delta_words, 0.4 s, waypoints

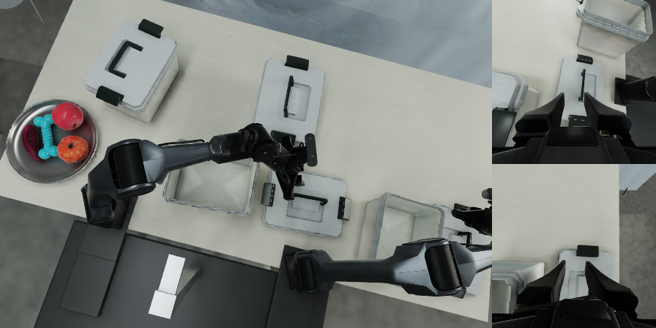R 680 857 75, 15 92 35, 96 -6 -26, 33. L 199 828 168, 57 81 -16, -4 -17 -99, 34. Camera 981, 7 97 23, 100 -7 0

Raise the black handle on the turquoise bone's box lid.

R left 78 up 41 away 136 tipnear 4 ccw 1 open 1 L left 125 up 43 away 107 tipnear 1 ccw 18 tipleft 5 close 12
